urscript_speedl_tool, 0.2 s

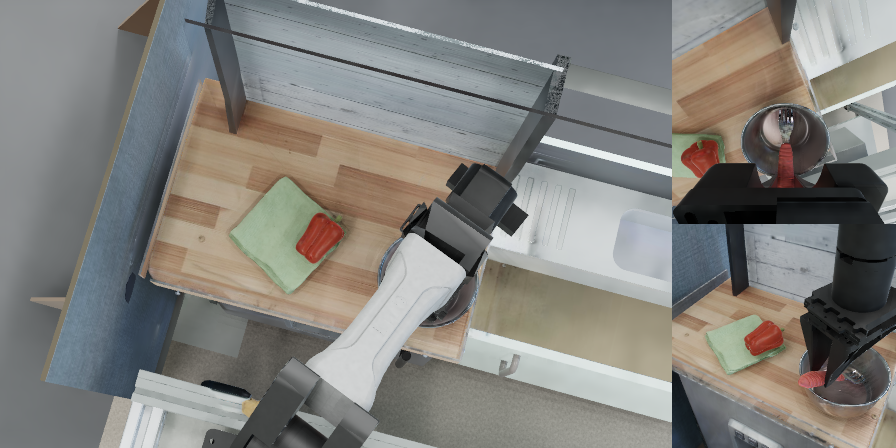R 84 1351 154, 2 100 1, 77 -1 -63, 20. Camera 1422, 0 98 18, 100 0 0

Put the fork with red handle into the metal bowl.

speedl(in_tool([-0.002, 0.000, -0.002, 0.00, 0.00, 0.00]), a=5)
rq_move(255)
